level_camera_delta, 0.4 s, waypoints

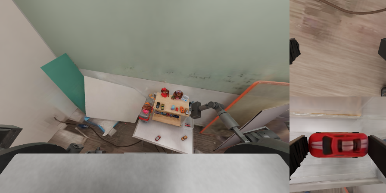R 482 948 536, -31 92 25, 29 -16 95, 68. L -528 1279 201, 1 98 21, 100 -1 0, 96. Base. Camera 1006, 0 77 64, 100 0 0

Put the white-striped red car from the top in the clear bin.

R500524499500500500496 L500500500500500500499 B500500500
